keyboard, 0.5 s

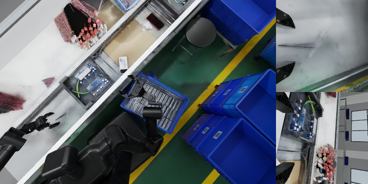R -118 958 157, -84 26 48, 49 -1 87, 82. L -665 1154 -110, 35 90 24, 57 1 -82, 48. Camera 1828, 0 100 9, 100 0 0

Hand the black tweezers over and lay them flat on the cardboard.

L> f19 x26
